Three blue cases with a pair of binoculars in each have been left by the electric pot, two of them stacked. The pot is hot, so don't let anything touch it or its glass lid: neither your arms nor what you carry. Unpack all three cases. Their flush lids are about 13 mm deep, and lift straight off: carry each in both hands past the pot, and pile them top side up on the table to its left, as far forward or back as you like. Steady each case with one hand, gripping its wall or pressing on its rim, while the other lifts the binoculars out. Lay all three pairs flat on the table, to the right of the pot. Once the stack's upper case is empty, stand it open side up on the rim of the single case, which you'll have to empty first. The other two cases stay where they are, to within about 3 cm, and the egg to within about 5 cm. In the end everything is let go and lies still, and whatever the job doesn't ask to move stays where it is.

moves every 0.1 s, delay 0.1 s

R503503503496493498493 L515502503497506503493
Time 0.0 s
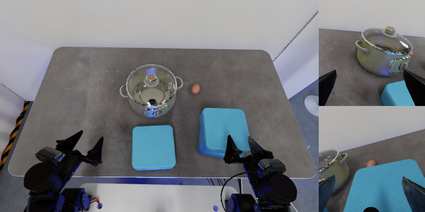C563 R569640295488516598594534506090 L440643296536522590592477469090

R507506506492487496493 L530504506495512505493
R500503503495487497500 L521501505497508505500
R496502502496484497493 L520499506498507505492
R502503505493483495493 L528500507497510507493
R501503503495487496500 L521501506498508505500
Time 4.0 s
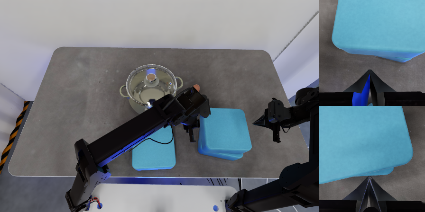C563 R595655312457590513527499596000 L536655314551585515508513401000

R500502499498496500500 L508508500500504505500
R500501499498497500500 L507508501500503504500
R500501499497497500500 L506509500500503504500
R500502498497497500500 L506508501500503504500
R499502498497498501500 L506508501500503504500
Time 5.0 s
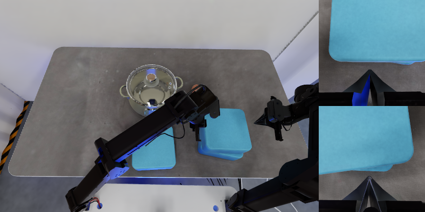C563 R596656313461592508519499598000 L542656314547587513499515401000

L500507500
L500506500
L500503500
L500502500
hold
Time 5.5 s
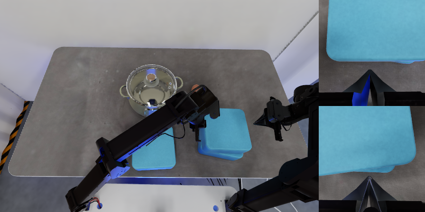C563 R596656312460591507519501598000 L542658314546588512498515401000

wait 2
R501508497500498500500 L502508497500500499500
R501515495500497500500 L503514496500501498500
R502517495501496499500 L506511496501501497500
R502513498502496499500 L507503498501501496500
R501511500502497500500 L506501499501500497500
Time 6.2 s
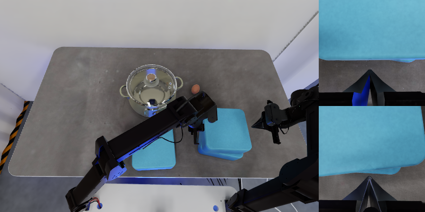C563 R596661311458591505516502599000 L542665313545589511497514401000

R501509501501497500500 L504502500
R500508501501497501500 L503502500
R499508501 L503500500
R498508500501498501500 L504499500
R498507501 L505499499501500499500
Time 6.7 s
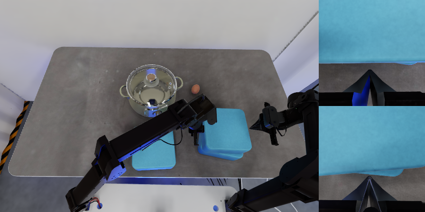C563 R596665310457590505513501599000 L543669313545589511497514401000

R498505501501498501500 L504499499
R499503501 L502499500
R499502500
hold
hold
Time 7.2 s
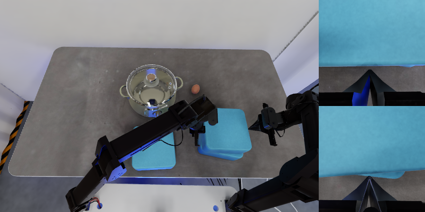C563 R595666310456590504512501599000 L544668313546588511496514401000

L501499501
hold
hold
hold
R495499500 L505498500500500499500
R491498499500500502500 L510496499500501498500
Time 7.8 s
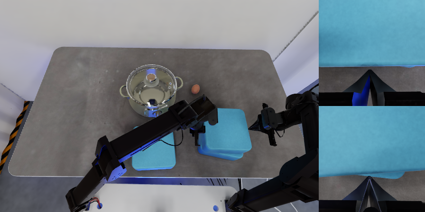C563 R595667310456590504511501599000 L544668313546588512497515401000

R489497499499500503500 L512495497500502496500
R486497498499500506500 L515494495501503494500
R488494498499501505500 L515491495501503494500
R488492498499501505500 L515488495501503494500
R487479498498501505500 L513476494500503493500
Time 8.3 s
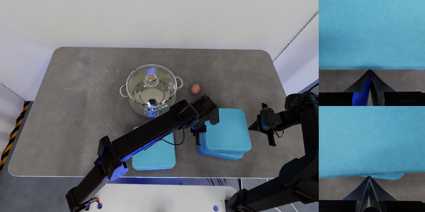C563 R595667310457590505512500599000 L545668314546588512497516401000

R485467497498501505500 L511465494500503493500
R471473492498501506500 L497470489500503494500
R456483486498501507500 L483482485499503495500
R452488487498501507500 L479485485499504494500
R453490490500502507500 L480482488501504491500
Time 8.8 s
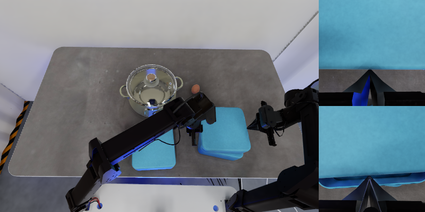C563 R589659308458591504511501599000 L539662311544589512497515401000

R453493491501503506500 L480483487501505491500
R452494491501503506500 L479485486500505491500
R466494496501502507500 L493486490500505491500
R466494497500502507500 L493487489500505491500
R459495495501501508500 L486489486500506492500
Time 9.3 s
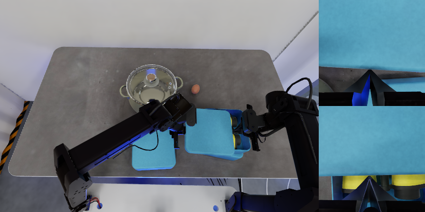C563 R572657303459591504512501599000 L522660308545588513498516401000

R451494492501501508500 L478487485500505492500
R465493496501502507500 L492485489500505492500
R465494497501502507500 L492487489500505492500
R458495495501501507500 L485490486499506492500
R452494493501500507500 L479488485499506491500
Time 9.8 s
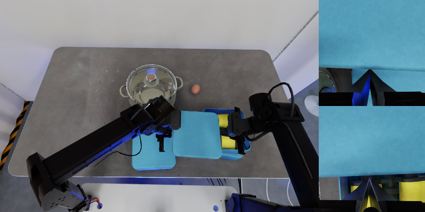C563 R560657301459591505513500599000 L510659306545588513498516401000

R466494497501501507500 L493487488500506491500
R467495498501501506500 L493488488500506491500
R460495497502501506500 L486490487499507491500
R451495496502500507500 L478490487499507491500
R465494500502501507500 L492490488499507491500
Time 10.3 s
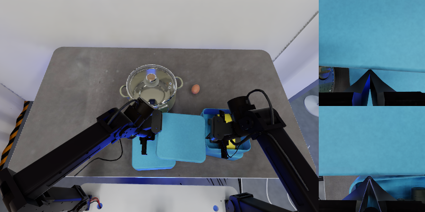C563 R543657297458591505513501599000 L494659303545588514497517401000

R465495501502501507500 L492491488499507492500
R459496500502501506500 L486492487499507492500
R451495499502500507500 L477492487499507492500
R464494502502501507500 L491492488498507491500
R464495503502501507500 L490493489498507491500
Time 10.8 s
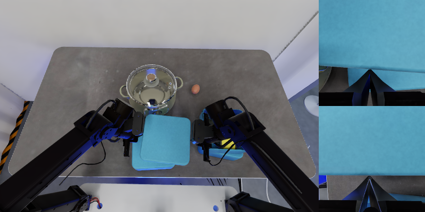C563 R530658295458591505513501599000 L481660302545588513496517402000

R458495503503501506500 L484494489498507491500
R450495502503501507500 L477495488498507492500
R463493505504501507500 L490494489499507492500
R464493506504502507500 L490495489499507492500
R457494505504501506500 L484496490498506491500
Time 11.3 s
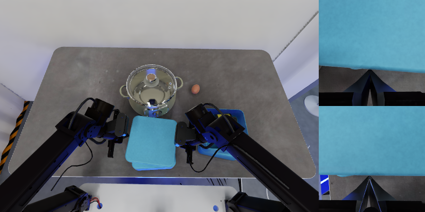C563 R516660293457590505514501599000 L466662301545589512494516401000

R449496504503501507500 L476498490498506492500
R463494505503501507500 L489496490498506492500
R464494506503502507500 L490496490499507491500
R457495506504502506500 L484497491499506491500
R450498505504502506500 L477499491499505492500
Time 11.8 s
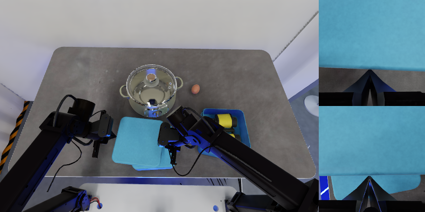C563 R502662293457590506516501599000 L452664300545589510492515401000

R464495505503501506500 L490497491499505492500
R464495507503502506500 L491499492499505491500
R457497506503502506500 L485501493499505491500
R450500504503502507500 L478503493498505491500
R464497505503502507500 L492498493499505492500
